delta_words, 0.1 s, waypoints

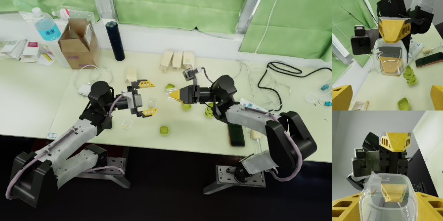R 37 578 380, -99 -8 -7, -11 86 51, 47. L -35 585 371, 98 1 18, 15 49 -86, 80. Camera 852, 2 88 48, 100 -2 0

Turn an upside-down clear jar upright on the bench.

R left 4 down 12 away 7 tipnear 2 cw 1 tipright 1 close 11 L down 2 away 1 ccw 1 close 1
